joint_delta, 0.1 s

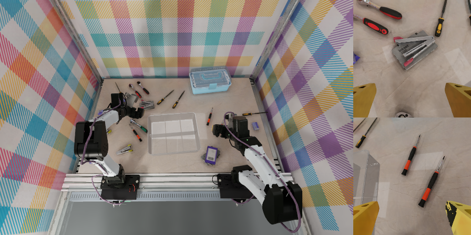R joints 10 50 27 -21 -7 15, 262 -246 114, 67 22 -71, 4 -96 -26, 82. L joints 1 96 53 -7 19 16, 414 260 85, 61 -32 -73, -40 -91 6, 85. Camera -162 6 950, 51 0 -86, 0 -100 -1

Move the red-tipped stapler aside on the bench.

R608370537225524704494 L486621732169537742495
